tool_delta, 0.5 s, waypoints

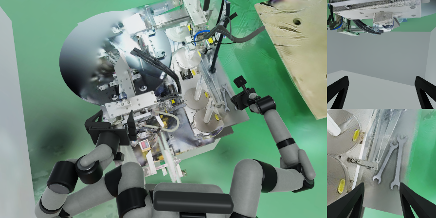R 334 1136 538, -29 83 47, 85 0 52, 47. L -148 709 285, 7 37 93, -100 7 5, 89. Camera 1284, -1 92 39, 100 1 0

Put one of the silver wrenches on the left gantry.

R440493591494494510501
